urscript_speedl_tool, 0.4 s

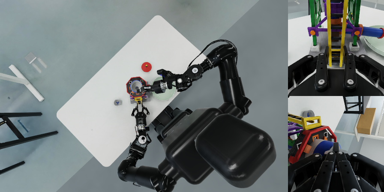R -39 889 121, -86 49 -10, -49 -87 -6, 0. L -41 1105 50, -8 30 95, 100 -2 9, 32. Camera 1173, -1 99 10, 100 1 0

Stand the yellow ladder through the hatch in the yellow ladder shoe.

speedl(in_tool([0.000, 0.000, 0.000, 0.00, 0.00, 0.00]), a=5) # right
rq_move(255) # right
speedl(in_tool([0.028, -0.001, 0.000, 0.00, 0.02, 0.01]), a=5) # left
rq_move(172) # left
